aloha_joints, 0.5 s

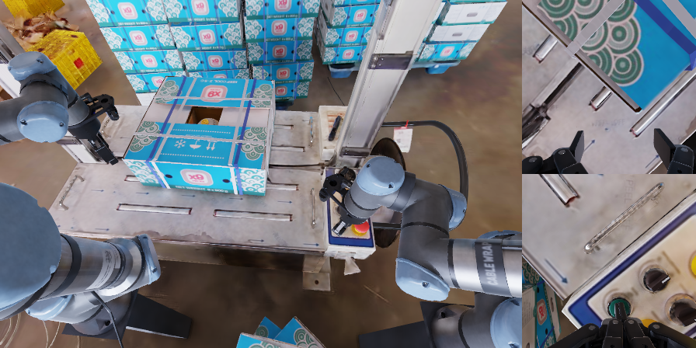R joints -18 -83 -138 -47 85 21, 257 -187 65, 10 1 -100, 77 -64 7, 0. L joints -61 -73 -125 -68 89 75, 384 530 184, 6 0 -100, -72 -69 -4, 78. Camera -78 1 789, 57 8 -82, 9 -100 -3
[-1.065, -1.280, -2.189, -1.195, 1.549, 1.307, 0.89, -0.314, -1.447, -2.414, -0.816, 1.486, 0.373, 0.00]

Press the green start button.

[-1.065, -1.280, -2.189, -1.195, 1.549, 1.307, 0.89, -0.316, -1.460, -2.418, -0.802, 1.486, 0.371, 0.01]
